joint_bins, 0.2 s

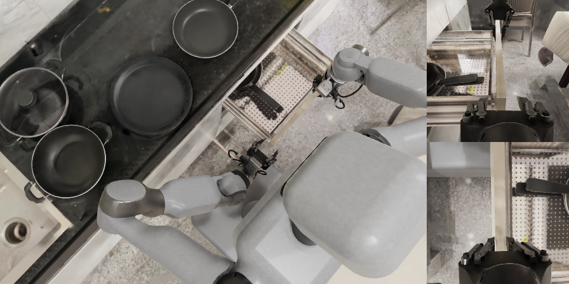R joints -142 31 79 119 -20 -3 -62, 161 -479 249, 4 0 -100, 100 0 4, 20. L joints 163 80 -72 -117 -69 -3 -28, 158 -207 263, -2 -80 -60, -100 2 0, 56. Camera 171 96 1491, 12 -13 -98, -74 -67 0

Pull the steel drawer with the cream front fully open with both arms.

125 133 129 130 126 131 129 0 124 123 130 122 130 128 127 163
